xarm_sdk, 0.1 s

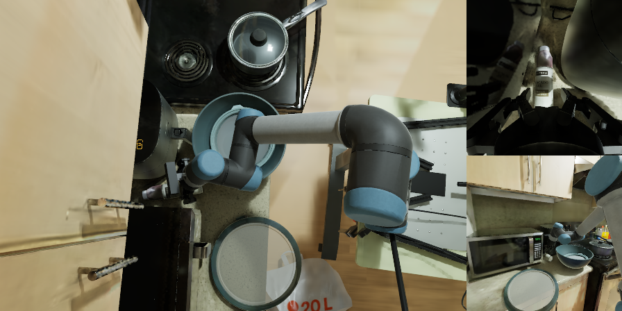R 642 129 69, 36 15 -92, 29 -95 -4, 68. Camera 459 216 1325, 2 -16 -99, -99 -11 0
arm.set_servo_cartesian([641.5, 129.3, 69.2, -177.2, -22.9, 16.0])
arm.set_gripper_position(683)

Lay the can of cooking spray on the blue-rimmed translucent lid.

arm.set_servo_cartesian([643.0, 132.2, 59.1, -176.2, -22.8, 15.6])
arm.set_gripper_position(687)
